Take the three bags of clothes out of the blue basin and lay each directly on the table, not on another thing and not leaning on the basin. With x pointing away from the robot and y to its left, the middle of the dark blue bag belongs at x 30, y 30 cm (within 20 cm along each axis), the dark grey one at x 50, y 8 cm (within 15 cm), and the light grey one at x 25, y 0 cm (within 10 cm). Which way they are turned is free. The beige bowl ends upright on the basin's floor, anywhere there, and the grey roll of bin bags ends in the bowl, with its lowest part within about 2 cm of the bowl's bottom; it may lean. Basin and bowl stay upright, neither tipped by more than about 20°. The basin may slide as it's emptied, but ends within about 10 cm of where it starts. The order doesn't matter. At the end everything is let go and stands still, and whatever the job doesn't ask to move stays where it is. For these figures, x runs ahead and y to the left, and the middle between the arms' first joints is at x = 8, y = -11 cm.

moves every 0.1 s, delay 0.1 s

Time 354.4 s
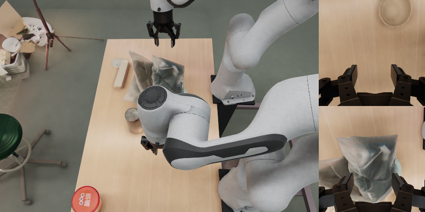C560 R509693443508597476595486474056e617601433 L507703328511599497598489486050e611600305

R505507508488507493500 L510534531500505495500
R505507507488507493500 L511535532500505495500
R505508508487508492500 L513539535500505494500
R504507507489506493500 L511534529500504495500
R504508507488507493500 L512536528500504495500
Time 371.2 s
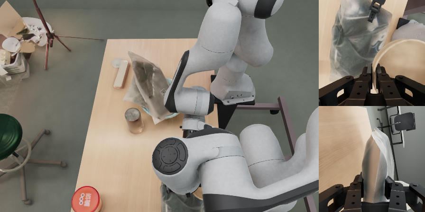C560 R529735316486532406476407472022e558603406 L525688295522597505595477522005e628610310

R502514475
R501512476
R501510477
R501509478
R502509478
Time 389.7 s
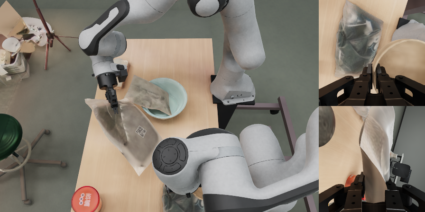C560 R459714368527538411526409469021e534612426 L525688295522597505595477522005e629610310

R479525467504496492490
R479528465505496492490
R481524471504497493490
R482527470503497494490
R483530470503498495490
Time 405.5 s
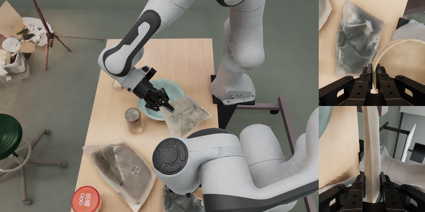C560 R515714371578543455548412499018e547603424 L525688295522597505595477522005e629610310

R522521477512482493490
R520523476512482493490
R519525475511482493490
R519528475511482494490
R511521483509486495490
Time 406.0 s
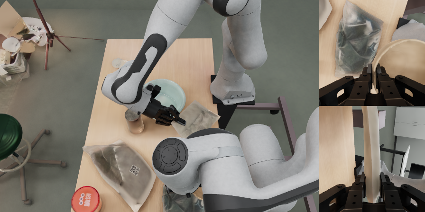C560 R526721362586543474544410499018e543607417 L525688295522597505595477522005e629610310

R511523484509487495490
R511525483510487495490
R512528482510486495490
R510525484510487495490
R508526485509488495490
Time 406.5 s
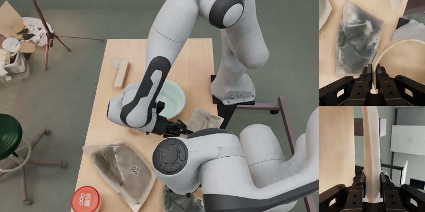C560 R534729354591541490541409499018e538612410 L525688295522597505595477522005e629610310

R505525489508490496490
R502523491507492497490
R500521494507493497490
R499517495507494497490
R498514497507494497490
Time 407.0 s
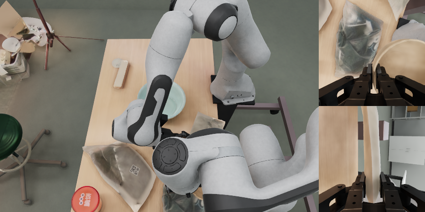C560 R538736349592539499539408499018e533619404 L525688295522597505595477522005e629610310

R497513497506494498490
R497512498506495498490
R498511498506495498490
R498511498506495498490
R497510499506495498490
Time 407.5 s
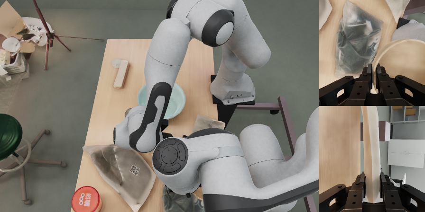C560 R540739347593538503538407499018e531622401 L525688295522597505595477522005e629610310

R496508500505496499490
R495506501505496499490
R494505502505497499490
R494504503505497499490
R494504503505497499490
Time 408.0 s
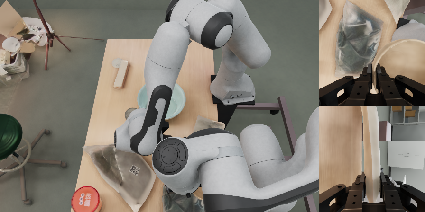C560 R540741346592538504538407499018e531623400 L525688295522597505595477522005e629610310

R496503502504497498490
R498501502503498498490
R499498502502498498490
R499497502
R499496502
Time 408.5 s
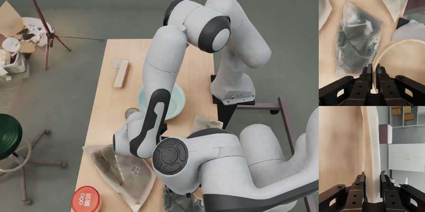C560 R539742347593537508537407496018e529626399 L525688295522597505595477522005e629610310

R500497501
R500498502
R500499502
hold
hold
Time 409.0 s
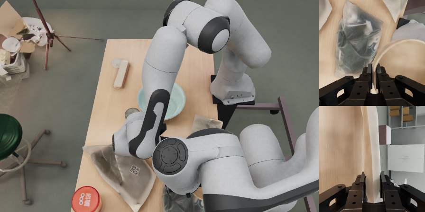C560 R539742347593536509537407496018e529626398 L525688295522597505595477522005e629610310

hold
R501498500
R501498500
R501498501
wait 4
R502500501
R502500501
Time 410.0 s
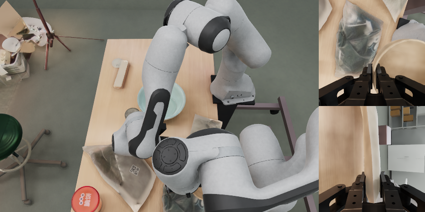C560 R538741347593537509537407496018e529626398 L525688295522597505595477522005e629610310

R502501501
hold
hold
hold
hold
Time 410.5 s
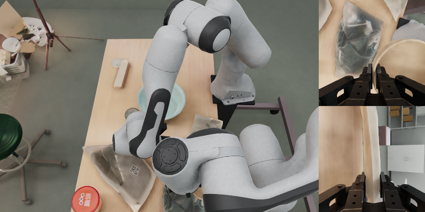C560 R539741347593536509537407496018e529626398 L525688295522597505595477522005e629610310

hold
R499507499500501499490
R499515500499500499490
R499520500
R499524499499500498490
R497526498498499499526
R495526496496498500526
R493524495495498501526
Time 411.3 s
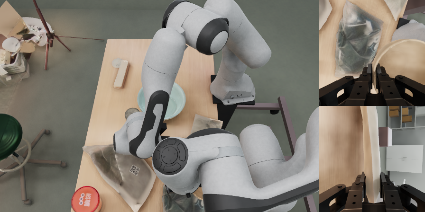C560 R540745349593535508535406498025e528628398 L525688295522597505595477522005e629610310

R490522494494497501519
R479518493496498502510
R468515492497498501500
R455512491
R448509490
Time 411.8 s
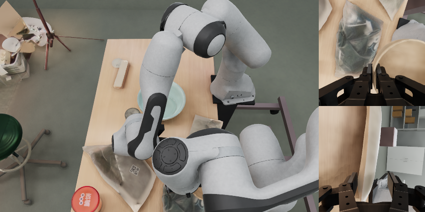C560 R536748348592537508537407503044e526630397 L525688295522597505595477522005e629610310

R446508491
R453495494
R462483496
R469472498
R477478499
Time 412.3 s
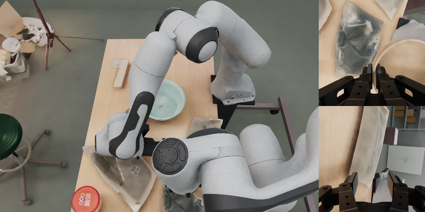C560 R521744346592537507537407505044e523634398 L525688295522597505595477522005e629610310

R481474505504502501500
R485470512504505502500
R486463518505507503500
R490467518504507502500
R495468524504509502500
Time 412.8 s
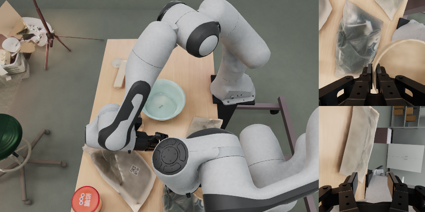C560 R514731349592539504539408503044e525629402 L525688295522597505595477522005e629610310

R500470529504511502500
R503470534505513502500
R504476529504512502500
R505478532504513503500 L498503510
R505481534504514504500 L495505519
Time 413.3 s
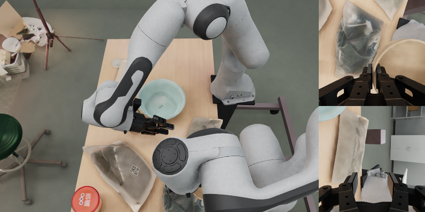C560 R512721359591541496541409497044e531619409 L525688295522597505595477522005e628610310

R505483538504515505500 L493508528
R504488531504513505500 L493508525
R503490533504514505500 L491512531
R502492534504515506500 L489515536
R501492538504517507500 L487517543
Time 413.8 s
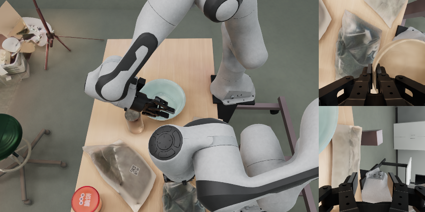C560 R513714373588545486543411488044e540609418 L524689304523597506595476521005e627609309

R501495531504515506500 L489515536
R500494533504516506500 L489516536
R499495535504516506500 L489516538
R497495539505517507500 L488517542
R497497532504515506500 L490515535
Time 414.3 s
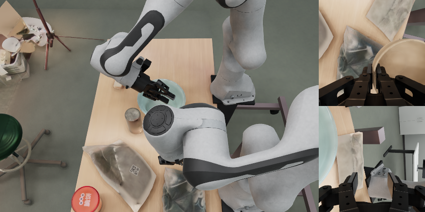C560 R513709387582550473545413478044e549602425 L520694318523597506595476521005e623606308

R496497535505515506500 L489515537
R495497537505516506500 L488515539
R494497542506517506500 L487515544
R494499536506514505500 L488512537
R494499539507514506500 L487512538
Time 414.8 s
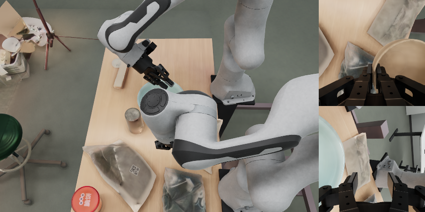C560 R512705403572555458545417468044e559598431 L518699333523597505595477521005e616603307

R493499541508514506500 L486512540499498501495
R492499545508515506500 L485513545
R493500538507513505500 L487511539
R492499541507513505500 L487511540
R492499543507514504500 L486512542
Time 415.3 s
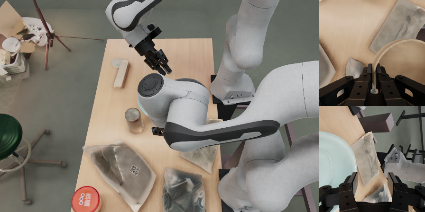C560 R510703415562560449544420459044e567596435 L515703346522597505595477521005e608599308

R490499547508515504500 L485514546
R492500540507513504500 L487512539
R492500542507513504500 L487513541
R492499543508513504500 L486514543
R491498547508513503500 L485516547
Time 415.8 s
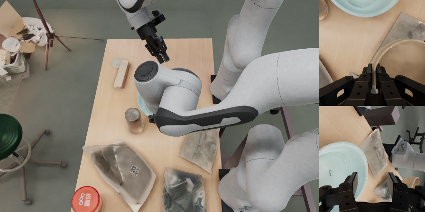C560 R507700431549565442540424449044e572595438 L511707360522597504595478521005e596596311

R493499540507511502500 L488514541
R492498543507511502500 L488515542
R491496546507511502500 L487517543
R490494551508512503500 L485518547
R490495545507510502500 L487516540
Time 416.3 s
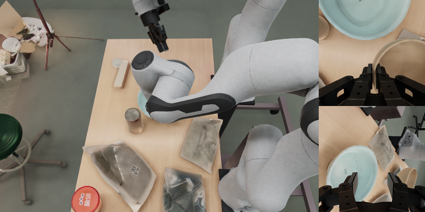C560 R507697445537568437536427442044e576595440 L508712374522597505595477521005e584595315

R490493547507510502500 L487518541
R490492548507509501500 L485520541
R490491552507509501500 L484522543
R491492545506507500500 L486519537
R493496532505505499500 L486522538
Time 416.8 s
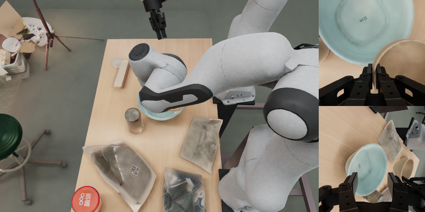C560 R505694458527572436532431435044e578595441 L506718387523597506595476522005e572595319

R494500520504502497500 L485524539
R496503512503500496500 L484526540
R496504510503499496500 L486524536
R496504509503499496500 L488526529
R496504509503499496500 L489526522
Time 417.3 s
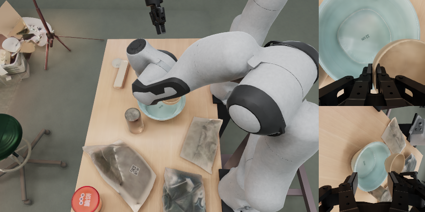C560 R505692463524573436531432433044e578595442 L503726400524597505595476522005e557599324

R496503508502499496500 L490524517
R496502506502500497500 L491521514
R497501503 L492518512
L492515511500499503495
L492513509499499503495
